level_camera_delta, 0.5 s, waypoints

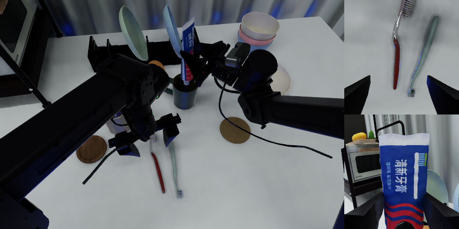R 42 369 442, -83 -16 53, 52 10 85, 46. L -51 503 222, 13 98 -13, 94 -8 34, 70. Camera 598, 0 84 54, 100 0 0

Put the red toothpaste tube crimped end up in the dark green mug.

R499491504510499502455 L502505505502505504501
